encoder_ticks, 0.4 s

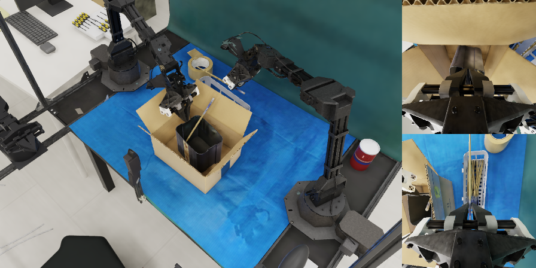R joints -23 16 -2 17 59 -25, 145 4 175, -11 38 -92, 99 -5 -14, 4. L joints -9 4 20 1 46 169, -65 50 143, -4 -33 -94, 100 2 -5, 0. Camera -617 -523 1074, 46 41 -79, 67 -74 0
1790,2232,2020,2239,2716,1766,4,1945,2099,2274,2055,2577,3972,0

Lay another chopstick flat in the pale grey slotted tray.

1791,2260,2037,2233,2699,1759,0,1948,2106,2275,2051,2584,3975,0
